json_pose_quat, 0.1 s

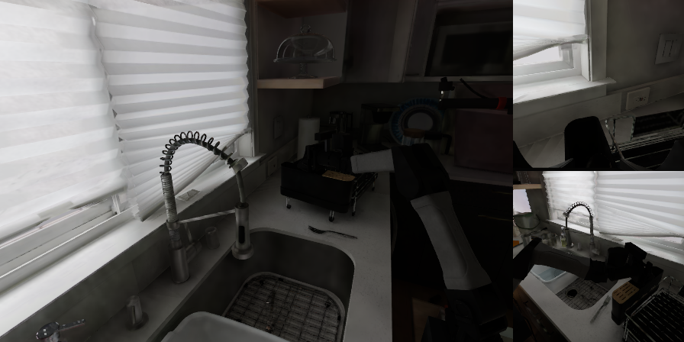R 495 -457 205, 89 -45 -10, -45 -89 -1, 51. Camera 239 524 565, 40 -84 -36, -90 -42 -2
{"arm": {"position": [0.495, -0.457, 0.205], "rotation": [0.154, 0.722, -0.174, 0.652], "gripper": 0.051}}

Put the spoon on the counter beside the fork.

{"arm": {"position": [0.494, -0.456, 0.203], "gripper": 0.011}}
